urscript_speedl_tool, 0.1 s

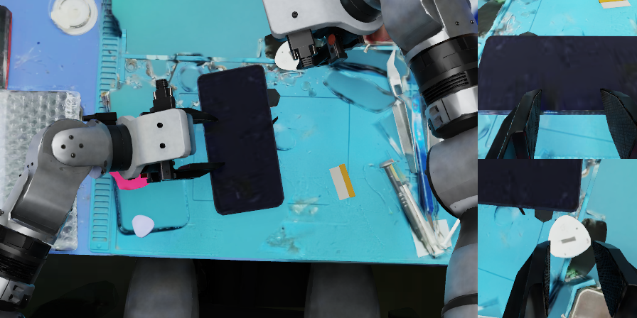R 53 654 166, -46 86 -22, -25 11 96, 32. L -41 694 68, 82 57 10, 13 -1 -99, 46. Camera 715, -2 100 7, 100 2 0

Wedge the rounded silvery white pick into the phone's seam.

speedl(in_tool([0.002, -0.017, 0.007, -0.02, -0.06, -0.01]), a=5) # right
rq_move(190) # right
speedl(in_tool([0.000, 0.000, 0.000, 0.00, 0.00, 0.00]), a=5) # left
rq_move(115) # left
